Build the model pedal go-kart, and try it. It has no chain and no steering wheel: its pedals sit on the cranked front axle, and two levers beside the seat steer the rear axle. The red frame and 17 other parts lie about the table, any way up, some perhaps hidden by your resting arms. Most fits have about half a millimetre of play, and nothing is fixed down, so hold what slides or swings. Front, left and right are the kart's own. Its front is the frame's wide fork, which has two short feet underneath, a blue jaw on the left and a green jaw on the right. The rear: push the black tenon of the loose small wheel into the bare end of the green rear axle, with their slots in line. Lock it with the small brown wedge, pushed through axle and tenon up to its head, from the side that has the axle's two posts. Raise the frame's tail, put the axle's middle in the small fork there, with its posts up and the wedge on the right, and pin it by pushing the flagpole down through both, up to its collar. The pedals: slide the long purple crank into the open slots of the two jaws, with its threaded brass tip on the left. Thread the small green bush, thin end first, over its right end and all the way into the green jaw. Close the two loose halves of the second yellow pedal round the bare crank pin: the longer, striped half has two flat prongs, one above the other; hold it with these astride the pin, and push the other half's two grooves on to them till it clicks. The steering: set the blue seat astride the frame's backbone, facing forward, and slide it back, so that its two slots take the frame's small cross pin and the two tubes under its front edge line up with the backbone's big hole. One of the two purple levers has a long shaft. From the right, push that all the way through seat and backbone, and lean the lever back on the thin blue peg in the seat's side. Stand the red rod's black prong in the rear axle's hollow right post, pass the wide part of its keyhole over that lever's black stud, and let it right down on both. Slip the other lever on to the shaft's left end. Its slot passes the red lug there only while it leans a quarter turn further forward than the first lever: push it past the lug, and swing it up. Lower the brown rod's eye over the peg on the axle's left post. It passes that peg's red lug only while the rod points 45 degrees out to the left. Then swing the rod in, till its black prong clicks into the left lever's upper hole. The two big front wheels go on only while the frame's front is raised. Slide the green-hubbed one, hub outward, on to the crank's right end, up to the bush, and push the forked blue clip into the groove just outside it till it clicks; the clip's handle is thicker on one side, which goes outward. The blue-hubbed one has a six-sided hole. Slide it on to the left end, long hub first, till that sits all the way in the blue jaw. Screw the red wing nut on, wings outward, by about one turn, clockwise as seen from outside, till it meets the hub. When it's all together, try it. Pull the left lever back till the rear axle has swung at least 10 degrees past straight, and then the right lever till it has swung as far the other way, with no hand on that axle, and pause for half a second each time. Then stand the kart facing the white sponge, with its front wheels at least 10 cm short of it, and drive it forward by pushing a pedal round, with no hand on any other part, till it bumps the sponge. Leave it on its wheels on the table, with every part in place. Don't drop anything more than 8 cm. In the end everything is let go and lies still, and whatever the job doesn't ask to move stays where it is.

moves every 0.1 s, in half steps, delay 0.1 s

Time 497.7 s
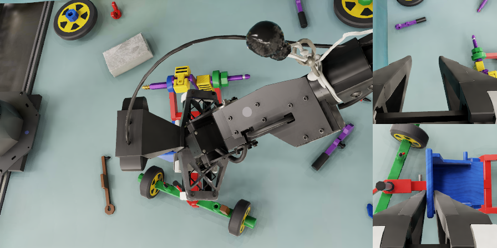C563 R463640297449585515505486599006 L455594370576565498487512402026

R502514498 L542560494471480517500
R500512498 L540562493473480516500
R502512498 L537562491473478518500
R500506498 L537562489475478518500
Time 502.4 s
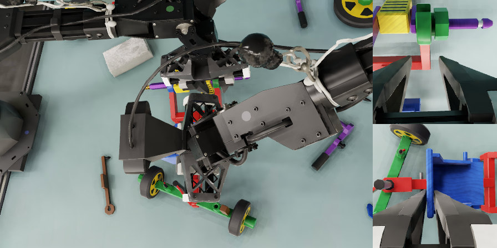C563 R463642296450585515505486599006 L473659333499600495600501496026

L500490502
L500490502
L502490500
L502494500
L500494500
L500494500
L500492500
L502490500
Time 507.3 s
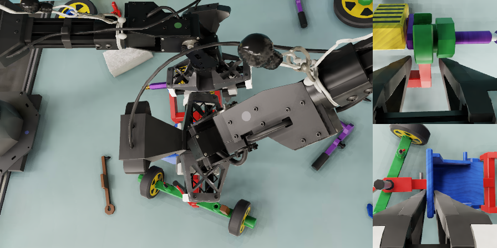C563 R463642296450585515505486599006 L473668332499600495600500496026

hold
hold
L500500500502500500474
L500500500502500500474
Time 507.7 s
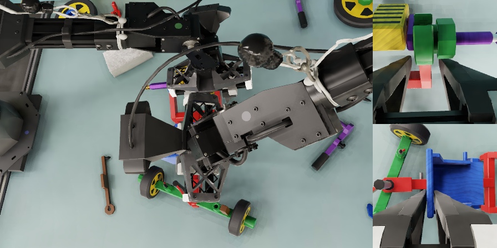C563 R463642296450585515505486599006 L473668332499600495600501496020

L500500502500500500486
L500500502500500500491
L500500502500498500491
L500500502500498500491
hold
R500504500
R500508498
R500512496502500502496
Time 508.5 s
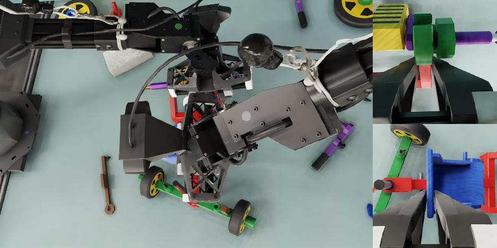C563 R463642296449585515505486599006 L473668332499600495600500496010

R502516496
R503516494
R503516490504496500496
R501512492
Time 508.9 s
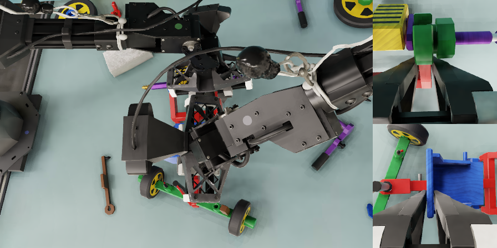C563 R463644297449584516506485599006 L473668332499600495600500496010

R501508492
R501504494
R503504494
R503504494
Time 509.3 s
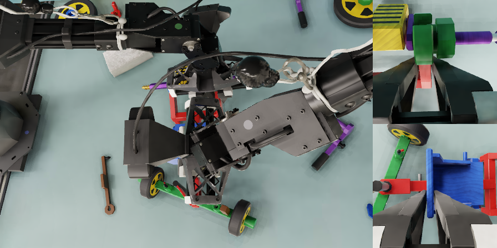C563 R463645296449584516505484599006 L473668332499600495600500496010

R501504494
R501504494
R503504494
R503504494
R503504494
R501502492
R501502494
R501502494
R501502494
R501502494
R502502496
R502502496
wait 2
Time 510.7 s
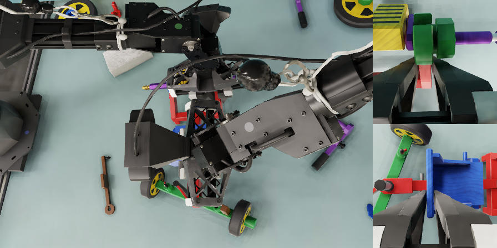C563 R463645296449584516504484599006 L473668332499600495600501497010

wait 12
R500502502
hold
R500504500
R500504500
R500506500
R500508500
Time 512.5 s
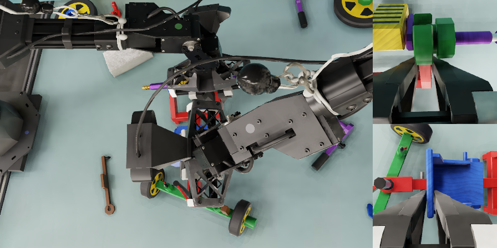C563 R463645296449584516504484599006 L473668332499600495600501497010

R498508500
R500508500
R500510500
R500516500
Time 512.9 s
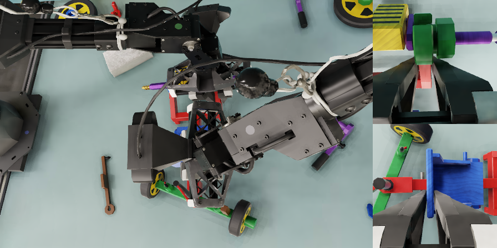C563 R463646296449584516504484599006 L473668332499600495600501497010

R500518500
R500518500
R500518500
R500518498
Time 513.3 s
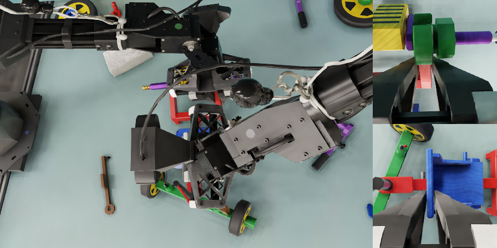C563 R463649296449584516504484599006 L473668332499600495600500497010

R500510498
R500506498
hold
hold
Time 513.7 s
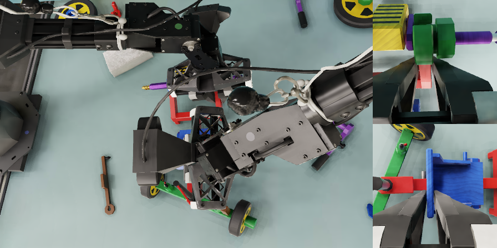C563 R463651296449584516504484599006 L473668332499600495600500497010

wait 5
R500500500
R500500500498500500496
R500498498
hold
R500498498
R499498494
R499498494
R499498492
R499498492
R499498490
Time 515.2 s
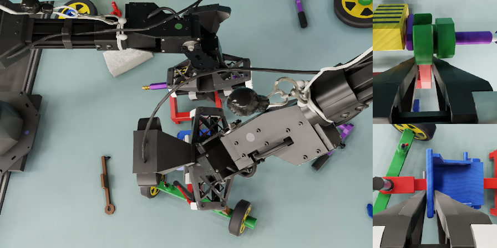C563 R463651295449584516504484599006 L473668332499600495600500497010

R499498490
R499498488
R497496486
R496496482
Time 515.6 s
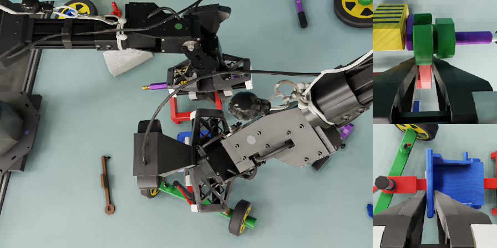C563 R463651295449584516504484599006 L473668332499600495600500497010

R498498480
R498496480
R498496482
R498496482
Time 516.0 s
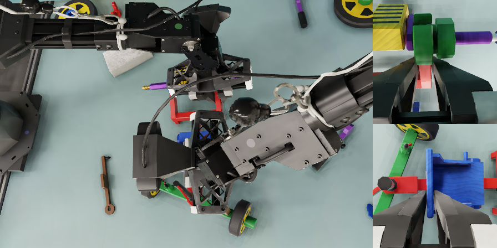C563 R463651294449584517504483598006 L473668332499600495600500497010

R499498484
R497496486
R499496488
R497496488
R497496490
R497496490
R497496490
R497496490
R497496490
R497496490
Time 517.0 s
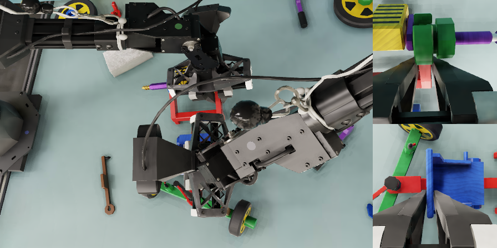C563 R463651293449584516504484599006 L473668332499600495600500497010

R499498492
R497496492
R497496492
R499498494
